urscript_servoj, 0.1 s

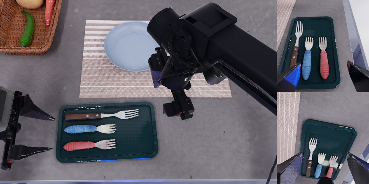R joints 35 103 95 -76 -9 111, 279 -74 147, -2 18 -98, -97 -24 -2, 69. L joints 8 80 46 -62 54 97, 209 186 116, 3 -82 -58, -100 -4 1, 70. Camera 0 3 699, 47 -4 -88, -3 -100 3
servoj([0.6045, 1.8009, 1.6601, -1.3227, -0.1568, 1.9447]) # right
rq_move(54) # right
servoj([0.1366, 1.3882, 0.8081, -1.0863, 0.9457, 1.6956]) # left
rq_move(51) # left

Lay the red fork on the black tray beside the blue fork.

halt
